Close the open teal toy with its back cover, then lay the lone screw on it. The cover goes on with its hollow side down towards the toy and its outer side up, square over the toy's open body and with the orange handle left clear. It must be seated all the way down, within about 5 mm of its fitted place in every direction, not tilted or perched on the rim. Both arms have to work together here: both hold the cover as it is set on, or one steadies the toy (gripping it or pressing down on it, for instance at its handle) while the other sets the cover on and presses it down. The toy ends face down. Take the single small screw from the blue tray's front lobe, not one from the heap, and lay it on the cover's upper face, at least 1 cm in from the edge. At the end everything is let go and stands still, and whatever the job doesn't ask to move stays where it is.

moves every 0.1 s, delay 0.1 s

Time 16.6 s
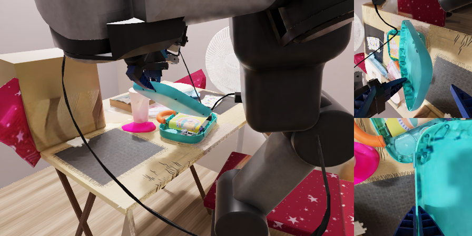C524 R481573459504599485572487432003e523490518 L488542419533577554470563428102e479496318

R504494492501486504498
R503495495501491503498e498489499
R502496496501493503498e498488499
R503496497501493502498
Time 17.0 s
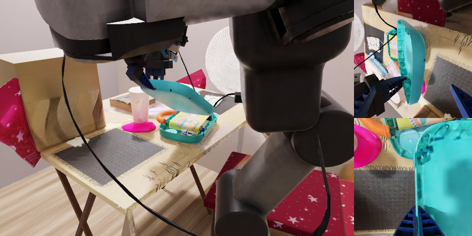C524 R483572456501599487584492446003e523487518 L488542419533577554470563428102e479496318

R502497497501494502498
R501498498501495502498
R501498499500497501498
R502498499500497501498
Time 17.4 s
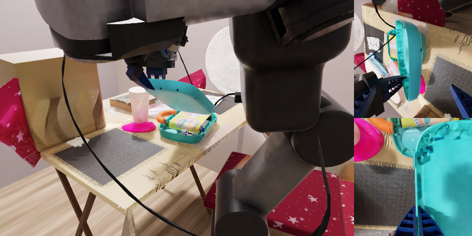C524 R483571455499599488588495452003e522486518 L488542419533577554470563428102e479496318

R502498498501496501498e499491499
R501498497501496502498e498491499
R501497498501496502498
R502498498500496501498
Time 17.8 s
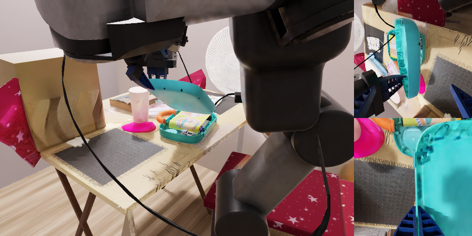C524 R484570454499599489590496457003e522484517 L488542419533577554470563428102e479496318

R502498498500496501498
R502498498500496502498
R501498498501496502498
R501498498501496502498
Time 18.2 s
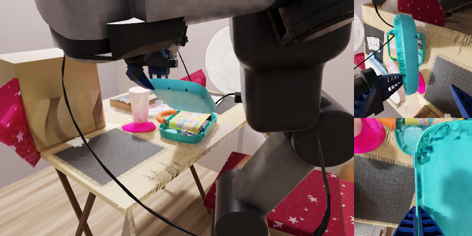C524 R485570454497599489592498462003e522483517 L488542419533577554470563428102e479496318

R501498498500496501498e499493499
R501498499e499493499
hold
hold
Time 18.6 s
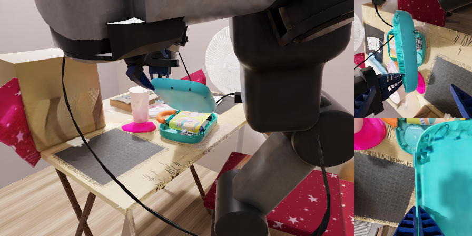C524 R486570453497599489594499466003e522482517 L488542419533577554470563428102e479496318

hold
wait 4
L504507506499500500469
L507514512499499499469
L508510510499500499482
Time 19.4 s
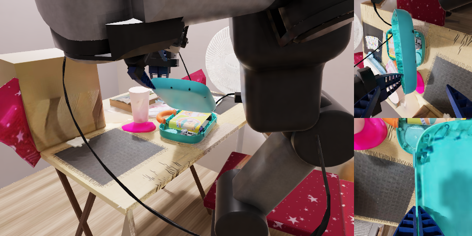C524 R485569453497599489594499466003e522482517 L488544421533578554470562428082e479497319

L507510507500501500477
L506511508500501500479
L507512508500501499488
L504507505
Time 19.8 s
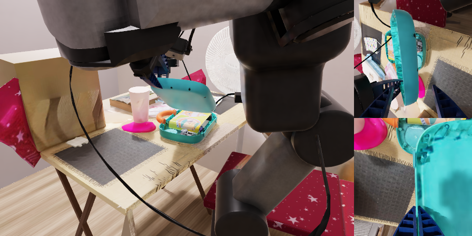C524 R485569453497599489594499466003e522482517 L491548424533578553470562428052e478499322

L503506504500500500491
L503506505500500500491
L505506505500500499495
L504506504
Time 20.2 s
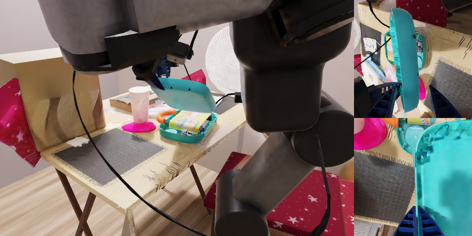C524 R485569453497599489594499466003e522482517 L492550426533578553470562428043e478500323

L503506504
L503504503
L503503503500500500487
L502504503500500500487
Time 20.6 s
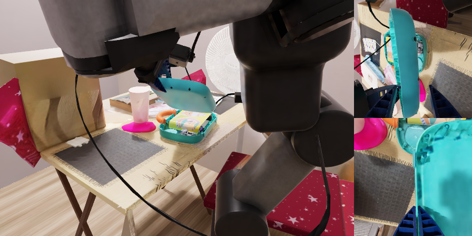C524 R485569453497599489594499466003e522482517 L493552427533578553471562427040e477501324

L503503502500501500462
L502501501500500500468
L501501500500500500477
L501501500500500500477
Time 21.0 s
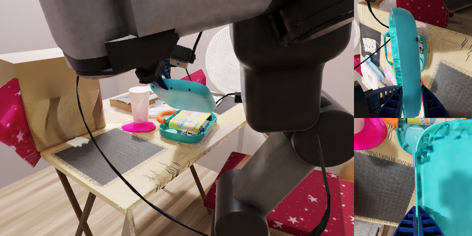C524 R485569453497599489594499466003e522482517 L493553427533578553471562428024e477502325

L501501500500500500477
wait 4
R500500499500500500518
R500500500500500500518
R501496503500500500523
R503491507500500500512
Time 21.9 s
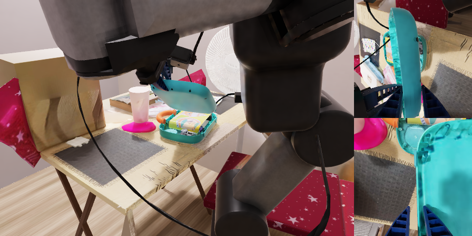C524 R485569453497599489594499466021e522481517 L494553427533578553471562427024e477502325

R502491508500500500506
R502491508501500500510
R502489509501501500509
R502488509500500500505
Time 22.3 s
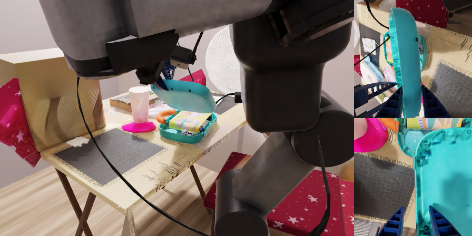C524 R486566455497599489594499466034e525479519 L493553427533578553471562427024e477502325

R502492508
R501497505
hold
hold
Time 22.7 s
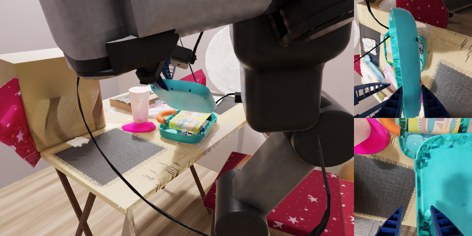C524 R487562458497599488594499466039e528477520 L493553427533578553471562427024e477502325

hold
R500501504501502499500e501500500
R498505514500505497500e505500502
R496509529500509494500e510501505
R496513545500514491500e515501506
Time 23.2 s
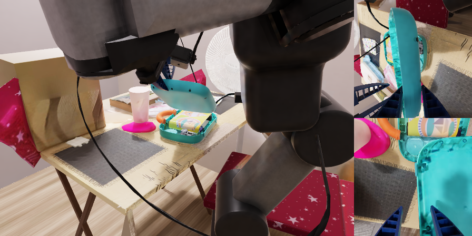C524 R487563462499599489593496462039e529476520 L493553427533578553471562427024e477502325

R498514556499518489500e518501507
R502515565498520489500e521500507
R506514571497521491500e522498507
R510512574498522493500e522497506
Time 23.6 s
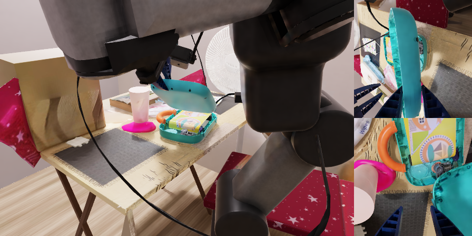C524 R486568484510598484580482443039e536476523 L493553427533578553471562427024e477502325

R512508574499522494500e520496505
R515505569499519496500e517496503
R516502561500516498500e515495502
R514501548501513499500e512496501
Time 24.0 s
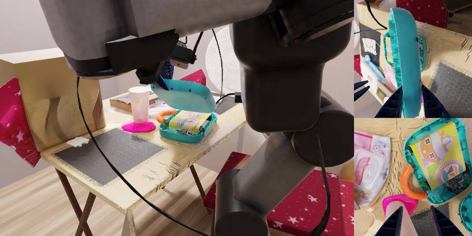C524 R491570512511597478561475424039e544475525 L493553427533578553471562427024e477502325

R510500530501508499500e507498501
R505501513501503499500e503499500
R501501503
hold
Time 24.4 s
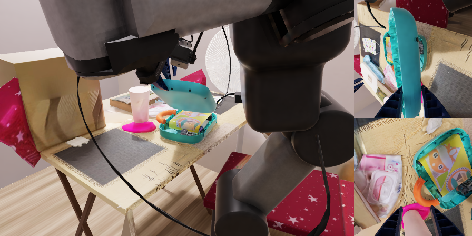C524 R494570522510597478553476419039e546474525 L493553427533578553471562427024e477502325

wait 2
Le500500501
L499500499499499499490e499498501
L499499498497497498490e499496502
L498499497495494497490e498494502
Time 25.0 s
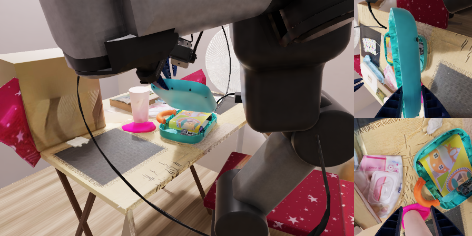C524 R494570522510597478553476419039e546474525 L494553427533578553472562427024e477501325

L498499496494493496490e498492501
L498498494493492495490e498490501
L497498493492490495490e498488500
L496497493491488495490e498486501
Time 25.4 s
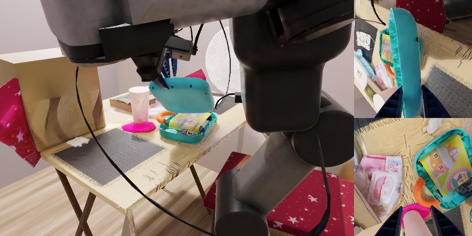C524 R494570522510597478553476419039e546474525 L493552426533580550485557419024e476498326

L496496492491487495490e498485501
L497496491490486495490e499484501
L497496491489485494490e499483501
L496495491489483494490e499482501
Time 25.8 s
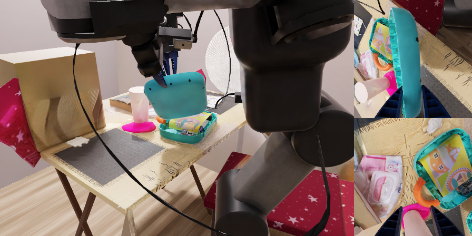C524 R494570522510597478553476419039e546474525 L492550423530584545508545411024e476492326

L494494490489482494490e500481500
L494493489489481495490e501481500
L493493489489480495490e501480500
L494492489490480495490e502480500
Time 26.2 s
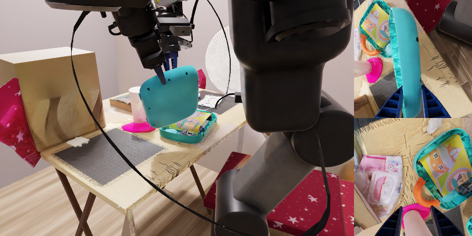C524 R494570522510597478553476419039e546474525 L490547419526588539537528412024e476484327

L493492489489478496490e502480500
L493492489490478496490e503480501
L494491489491479496490e504480500
L493491489491478497490e504481500
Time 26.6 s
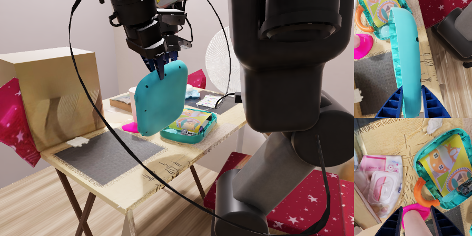C524 R494570522510597478553476419039e546474525 L488544416522591534563514423024e476477327

L493491490491478497490e504482501
L494490490492478497490e505483500
L493490490493478498490e505483499
L493491491494480499490e506484499
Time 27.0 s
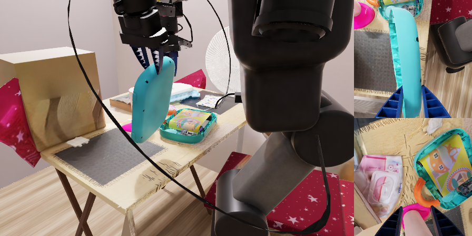C524 R494570522510597478553476419039e546474525 L485540412515595529588500452024e478469327

L495492491494481499490e506485499
L495491491495482499490e506487499
L495492492496483499490e505488499
L496493492496484499490e505489499
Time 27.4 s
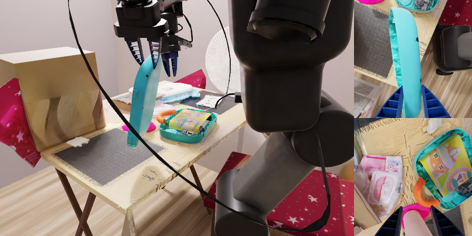C524 R494570522510597478553476419039e546474525 L483536409510596525598496479024e480464327

L497494493496487499490e504491500
L497494494497489499490e504492499
L497495495498491500490e504494499
L497497496499493500490e503496499
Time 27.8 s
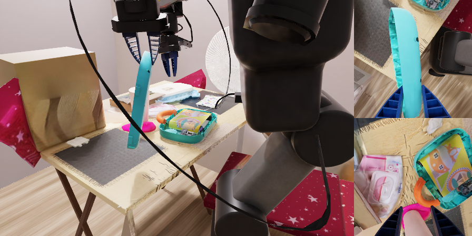C524 R494570522510597478553476419039e546474525 L482534407507597523600493497024e482460327

L498499497499496500490e502498499
Le501499500
hold
hold
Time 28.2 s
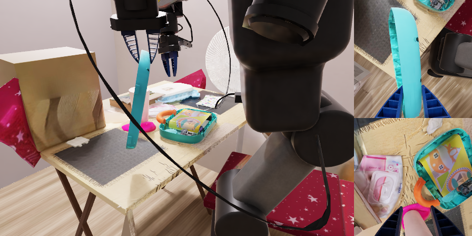C524 R494570522510597478553476419039e546474525 L481533406506597522600494502024e482460327

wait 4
L503502502501501498490e499502501
L512509507502501492490e495509502
L524517515505502484490e489519505
L535522523508502477490e485529508
L541523530510500471490e484538509
